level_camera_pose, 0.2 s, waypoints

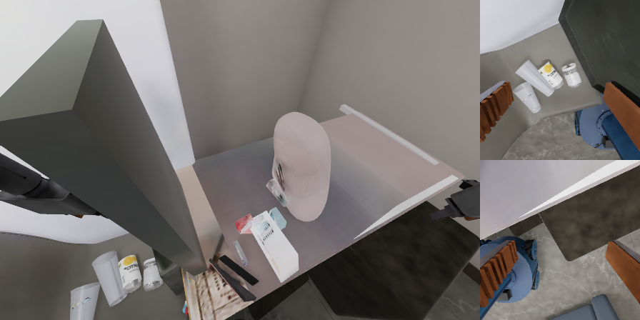R 490 360 154, 0 99 12, 100 0 0, 68. L -396 426 186, 1 100 9, 100 -1 -2, 68. Base. Head 0 48. Camera 813, 0 74 67, 100 0 0
R622590289500599512600500500068 L401607297501600509600499498068 B500500500 E500500

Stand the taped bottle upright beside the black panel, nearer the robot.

B510498495
